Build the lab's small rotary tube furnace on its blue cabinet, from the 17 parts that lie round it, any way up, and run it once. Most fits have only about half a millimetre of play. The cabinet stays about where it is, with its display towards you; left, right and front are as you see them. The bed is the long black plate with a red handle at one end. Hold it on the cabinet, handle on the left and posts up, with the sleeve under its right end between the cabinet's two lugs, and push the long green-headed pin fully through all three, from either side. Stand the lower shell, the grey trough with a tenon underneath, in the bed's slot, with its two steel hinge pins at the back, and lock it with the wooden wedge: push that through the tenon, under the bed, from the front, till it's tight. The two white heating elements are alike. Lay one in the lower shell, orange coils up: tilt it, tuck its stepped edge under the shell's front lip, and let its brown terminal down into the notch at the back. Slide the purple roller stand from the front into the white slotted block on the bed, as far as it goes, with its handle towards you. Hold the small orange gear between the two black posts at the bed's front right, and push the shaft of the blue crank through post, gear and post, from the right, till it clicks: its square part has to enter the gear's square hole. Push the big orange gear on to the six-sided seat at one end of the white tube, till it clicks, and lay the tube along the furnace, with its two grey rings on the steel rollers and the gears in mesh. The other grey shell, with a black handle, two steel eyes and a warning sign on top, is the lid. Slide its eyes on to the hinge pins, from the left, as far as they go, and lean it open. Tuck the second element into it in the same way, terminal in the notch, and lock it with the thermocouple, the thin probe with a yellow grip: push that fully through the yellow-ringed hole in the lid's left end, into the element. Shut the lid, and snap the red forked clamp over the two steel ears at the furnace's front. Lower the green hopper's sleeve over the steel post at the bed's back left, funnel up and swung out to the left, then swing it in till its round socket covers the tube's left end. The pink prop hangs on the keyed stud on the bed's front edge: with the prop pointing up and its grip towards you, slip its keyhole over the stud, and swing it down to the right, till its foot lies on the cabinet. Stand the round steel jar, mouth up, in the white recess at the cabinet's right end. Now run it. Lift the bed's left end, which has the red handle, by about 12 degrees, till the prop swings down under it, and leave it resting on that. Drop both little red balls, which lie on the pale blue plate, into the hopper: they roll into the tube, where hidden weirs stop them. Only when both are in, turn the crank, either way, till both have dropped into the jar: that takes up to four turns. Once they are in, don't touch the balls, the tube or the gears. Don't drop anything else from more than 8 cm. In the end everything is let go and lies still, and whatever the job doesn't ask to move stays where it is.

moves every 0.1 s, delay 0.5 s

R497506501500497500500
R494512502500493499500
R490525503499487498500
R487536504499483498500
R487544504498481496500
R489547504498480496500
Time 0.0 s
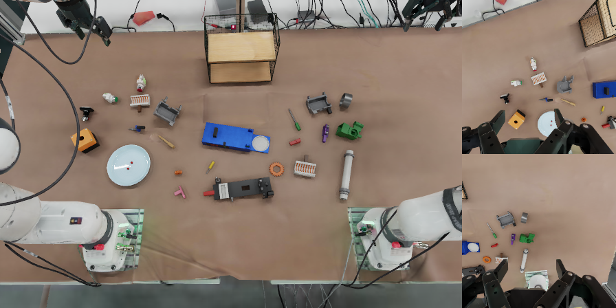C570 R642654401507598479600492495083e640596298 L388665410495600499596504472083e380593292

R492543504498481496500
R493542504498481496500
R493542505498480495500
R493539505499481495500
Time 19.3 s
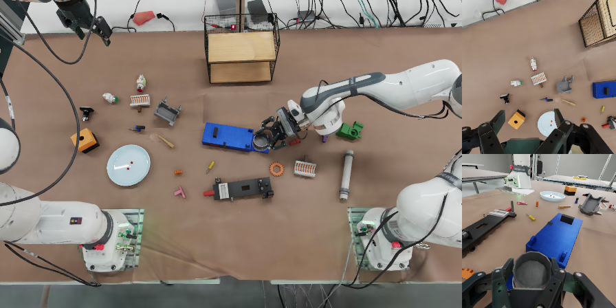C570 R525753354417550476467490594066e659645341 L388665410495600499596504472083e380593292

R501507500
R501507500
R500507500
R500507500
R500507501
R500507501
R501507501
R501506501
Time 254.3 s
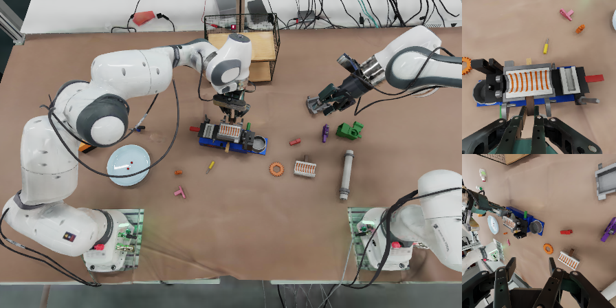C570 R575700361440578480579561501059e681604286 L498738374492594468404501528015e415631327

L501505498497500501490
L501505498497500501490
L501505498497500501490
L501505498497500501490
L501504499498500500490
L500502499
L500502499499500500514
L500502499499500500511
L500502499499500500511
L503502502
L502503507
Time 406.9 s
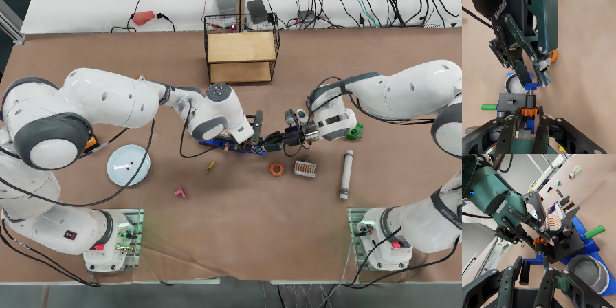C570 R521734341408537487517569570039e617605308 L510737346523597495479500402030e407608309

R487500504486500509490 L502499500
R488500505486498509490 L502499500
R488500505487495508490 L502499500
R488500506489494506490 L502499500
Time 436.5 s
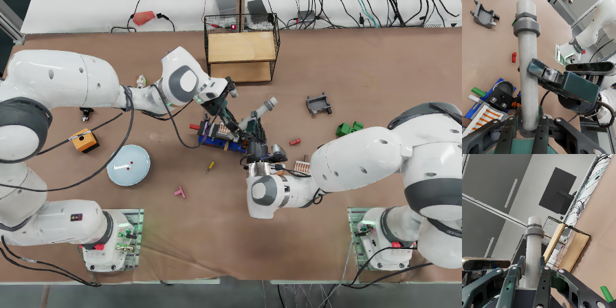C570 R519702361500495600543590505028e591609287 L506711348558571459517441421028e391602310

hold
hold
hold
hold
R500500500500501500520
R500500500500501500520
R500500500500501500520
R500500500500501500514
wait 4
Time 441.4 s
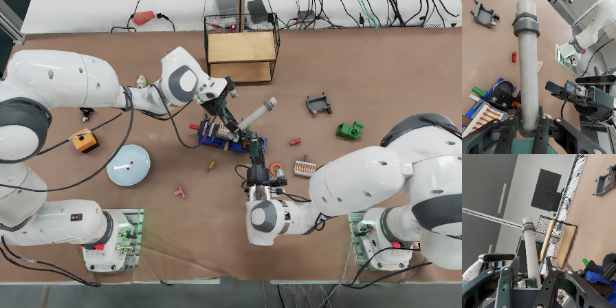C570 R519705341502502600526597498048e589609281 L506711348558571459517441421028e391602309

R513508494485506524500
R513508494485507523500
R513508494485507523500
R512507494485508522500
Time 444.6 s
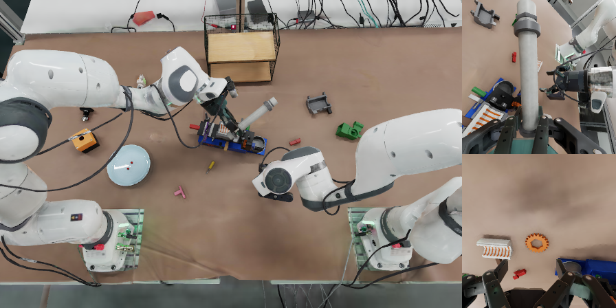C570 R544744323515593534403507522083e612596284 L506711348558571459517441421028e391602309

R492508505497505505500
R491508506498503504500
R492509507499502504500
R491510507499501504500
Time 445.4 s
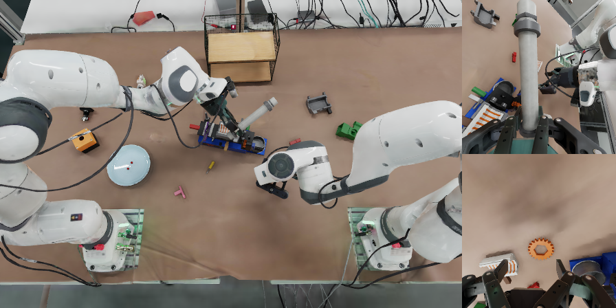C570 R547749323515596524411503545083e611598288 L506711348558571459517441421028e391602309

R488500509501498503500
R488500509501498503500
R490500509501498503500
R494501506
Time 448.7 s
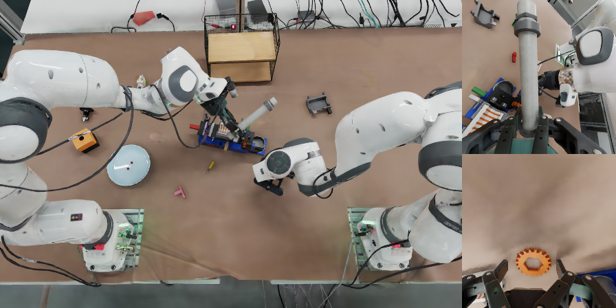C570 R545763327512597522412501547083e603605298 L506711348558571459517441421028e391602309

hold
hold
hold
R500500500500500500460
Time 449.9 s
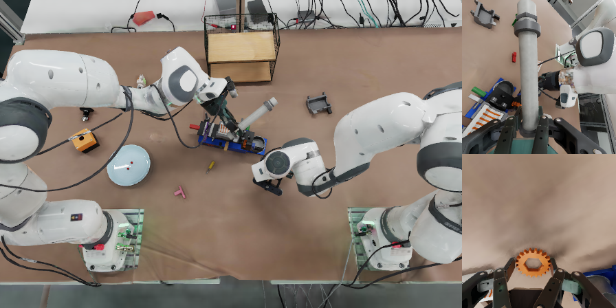C570 R544763327511597523411500547063e602606297 L506711348558571459517441421028e391602309

R504501498
R504501498
R504501498
R504501498
R504501498
R504501498
R504501498
R504501498
R504501498
R504501498
R504501498
R504501498
R504501498
R504501498
R504501498
R504490498
R504480498
R511466502497503504490
R517452506494506508490
R527437518491508515490
R535428529490510519490
R531440527495507516490
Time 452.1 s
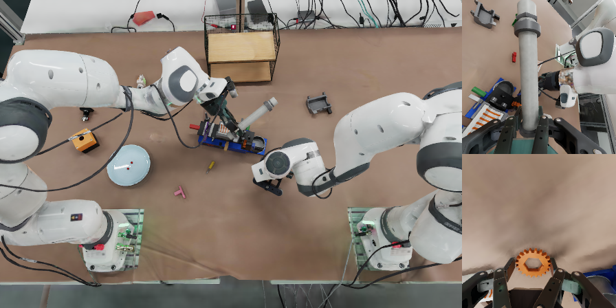C570 R544763327512597523411500547063e603605297 L506711348558571459517441421028e391602309

R532441530496507516490
R528442528493508517490
R522438532489509520490
R521431540488510522490e537485453
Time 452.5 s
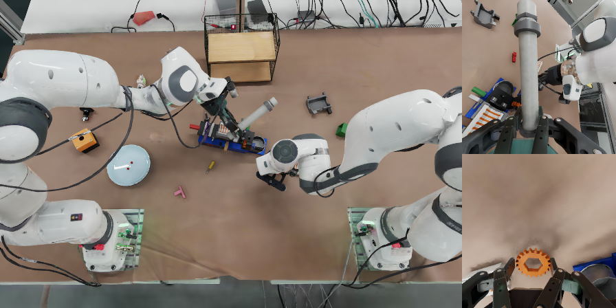C570 R547756328507599513415499553063e609601294 L506711348558571459517441421028e391602309

R519426545487510522490
R510440535492507517490
R503441534491506517490
R495442532489507517490
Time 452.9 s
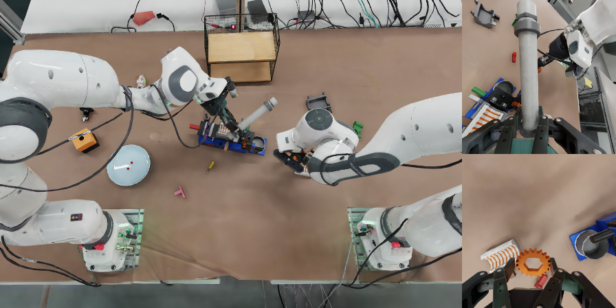C570 R556743335493600503422493562063e622593284 L506711348558571459517441421028e391602309

R492437537485508520490
R489431545484509521490
R485429549483509522490
R476431551482508521490
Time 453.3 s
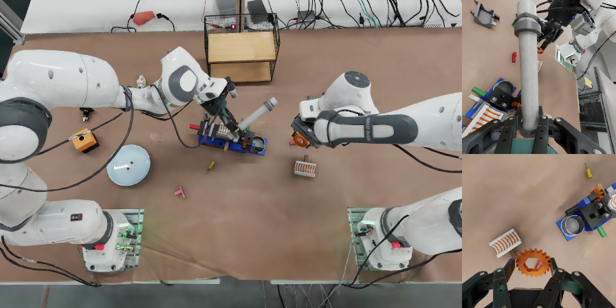C570 R564728346477597491431490571063e630590277 L506711348558571459517441421028e391602309

R467435552482507521490
R457448548483507518490
R452459543484506516490
R452468536486506513490
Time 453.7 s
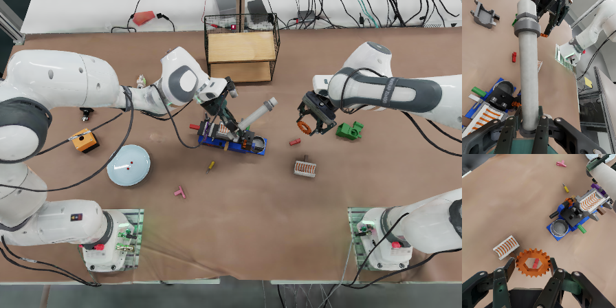C570 R565714354462590478440494580063e633590278 L506711348558571459517441421028e391602309

R460474529490504511490
R464478521492504510490
R467480514493503510490
R468481510494503510490
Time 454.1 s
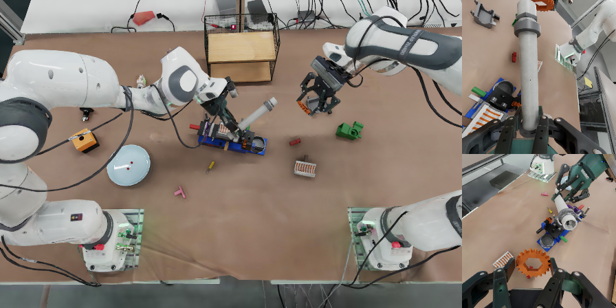C570 R560697364447578467448501585063e633592286 L506711348558571459517441421028e391602309

R470481509496503509490
R474481509497502508490
R476481508499502508490
R477482507500502508490
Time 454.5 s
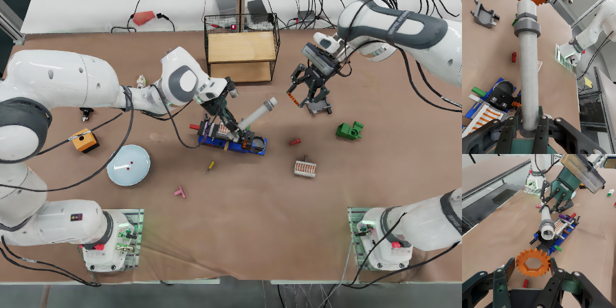C570 R551695370441570460451509587063e629596296 L506711348558571459517441421028e391602309

R478483506500502507490
R478484506501502507490
R479484506501502507490
R481484508502502507490
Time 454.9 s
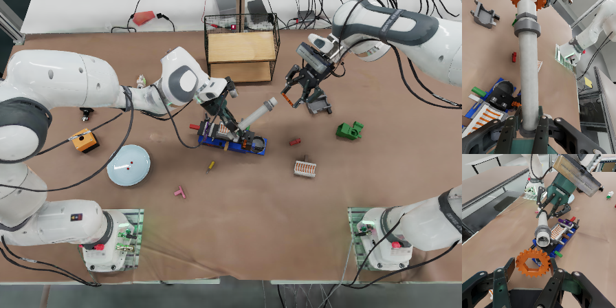C570 R547696369439566457453513587063e628597299 L506711348558571459517441421028e391602309

R483484510502502506490
R485484511502502506490
R485484511502502506490
R485483512502502506490
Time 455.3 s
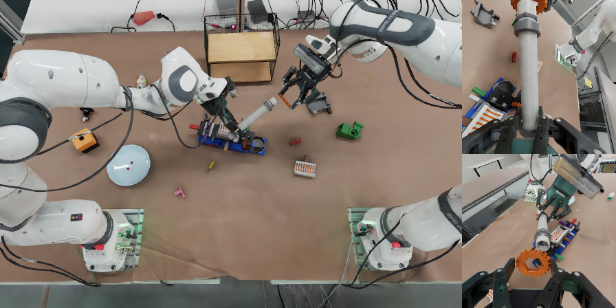C570 R544696368438565456452514587063e627598300 L506711348558571459517441421028e391602309

R485483512502502506490
R488485511502502505490
R493490508502501504490
R497496505
hold
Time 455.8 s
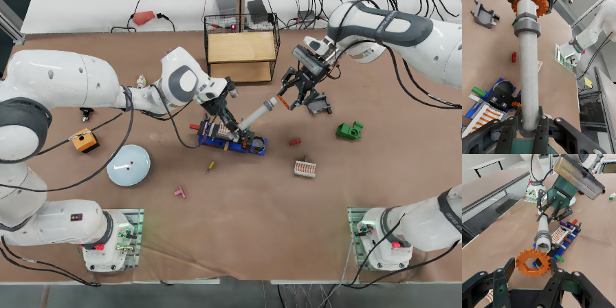C570 R543696367438565456452514587063e627598300 L506711348558571459517441421028e391602309

hold
hold
hold
hold
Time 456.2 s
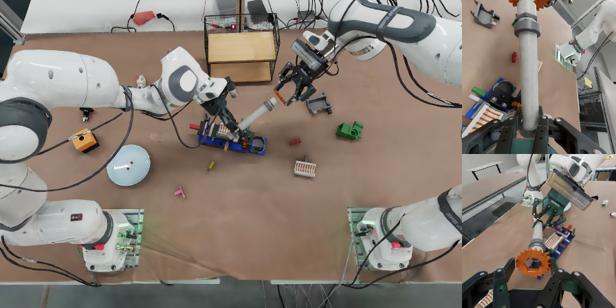C570 R540692370435563458454511588063e627598300 L506711348558571459517441421028e391602309

hold
hold
hold
hold
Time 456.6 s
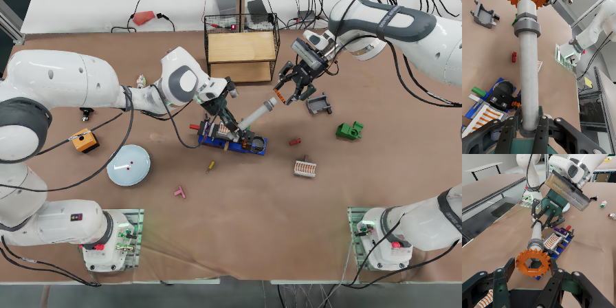C570 R540692371434562458454510588063e627598300 L506711348558571459517441421028e391602309

R500499499497499504490
R500500499494497507490
R501501499491495510490
R501502501489494512490
R500503503489494512490
R499503503489493512490
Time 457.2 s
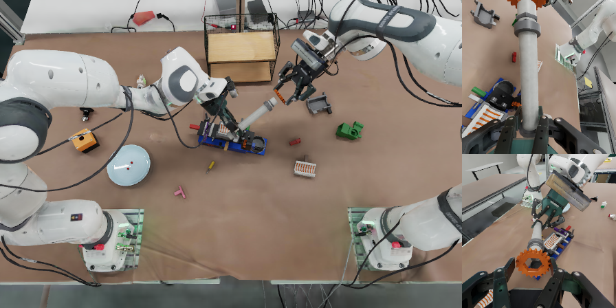C570 R540692371434562458453509588063e627598301 L506711348558571459517441421028e391602309

R498502503489493512490
R498500502490493512490
R498500502491494510490
R498499501492495508490
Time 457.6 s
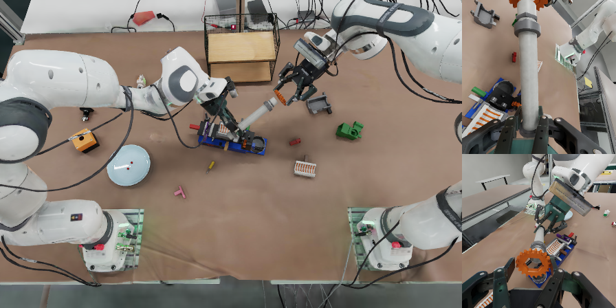C570 R540692370430552452449511586063e627601305 L506711348558571459517441421028e391602309

R499498500495496505490
R499498499497497503490
R499497498498498501490
R500496497
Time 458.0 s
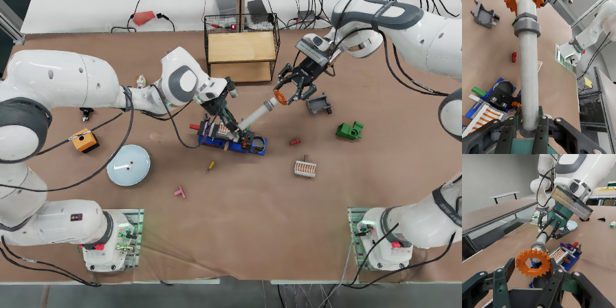C570 R540693370427538443443512581063e627606314 L506711348558571459517441421028e391602309

R500496497
R501498498
hold
hold
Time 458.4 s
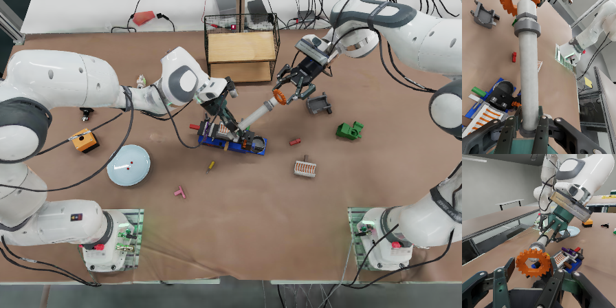C570 R539694371426531440441512579063e626610318 L506711348558571459517441421028e391602309

hold
hold
hold
hold
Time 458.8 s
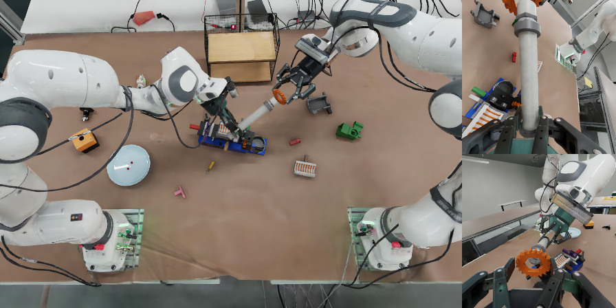C570 R539693371427530439439512579063e626610318 L506711348558571459517441421028e391602309

hold
hold
hold
hold
hold
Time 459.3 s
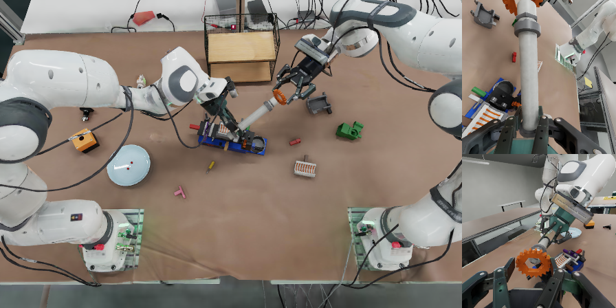C570 R539693371427530439439513579063e626610319 L506711348558571459517441421028e391602309

R499501499500499499490
R498501498500498498490
R497502497500498498490
R496503497501498497490
R496504496501498498490
R496505496501498498490
R496505496501498498490
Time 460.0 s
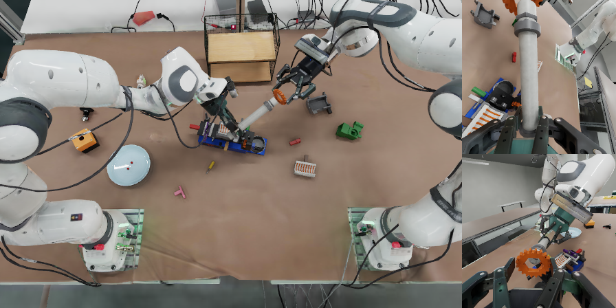C570 R539693371427530439440513579063e626610319 L506711348558571459517441421028e391602309

R496506496
R496506496
R496506496
R496505496502499498490
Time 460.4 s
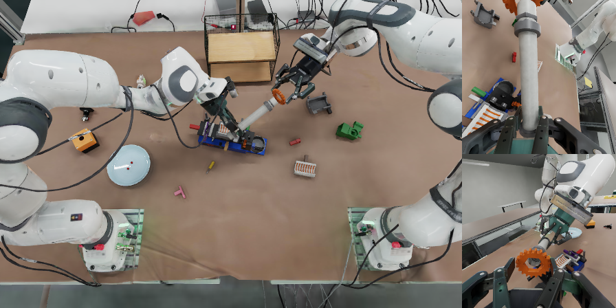C570 R538692371427530438439514578063e626610319 L506711348558571459517441421028e391602309

R496505497502499498490
R497505497502500498490
R497505497502500498490
R497504497502500498490
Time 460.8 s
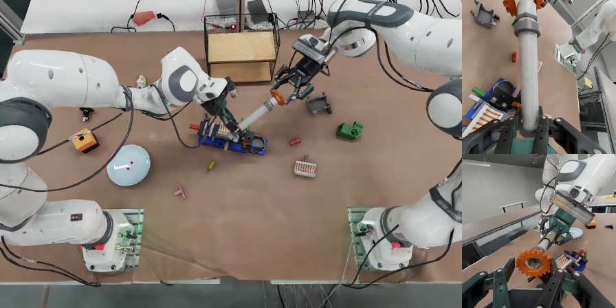C570 R537692370428529438439515578063e626611319 L506711348558571459517441421028e391602309

R496504496502500498490
R496503496502500498490
R497502495
R498500495
R498499495
R498498494
R498498494
R498497493
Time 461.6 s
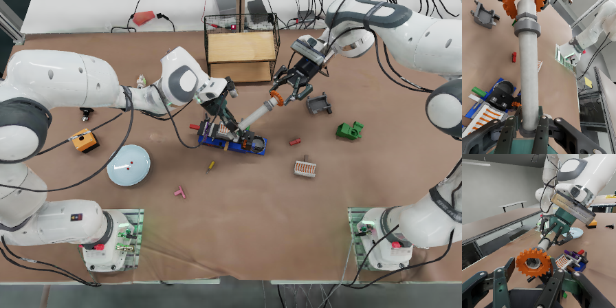C570 R537693369428530437439515578063e625611319 L506711348558571459517441421028e391602309

R498496493
R498496493
R498496493
R498496493
R498496493
R498496493
R499496494
R500496494
R502497496
R503498497
R503500498
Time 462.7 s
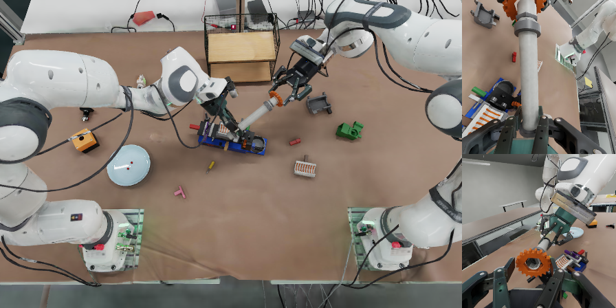C570 R536693369428531437439515578063e625610319 L506711348558571459517441421028e391602309

R502500499 L499500502
R502500500 L499500502
R502500500 L499500502
R502500500 L499500502
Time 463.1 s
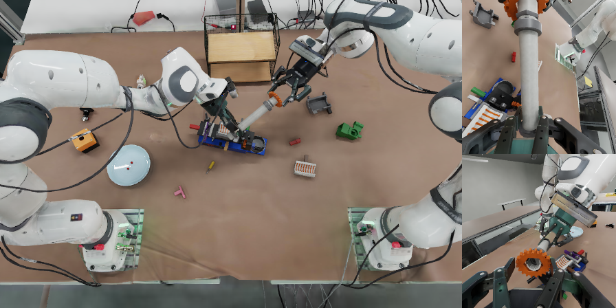C570 R535692368428532438439514578063e625609317 L506711347558571459516441421028e391602309

L499500502
L499500502
L499500502
L499500502
L499500502
L499500502
L499500502
L499500502
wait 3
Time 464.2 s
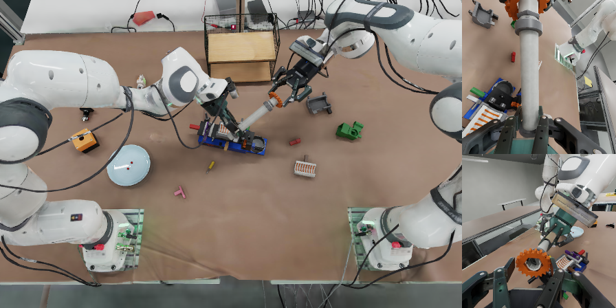C570 R535692367428532438439514578063e625609317 L506711347558571459516441421028e391602309

hold
hold
R499501500502500499490
R499501500503500497490
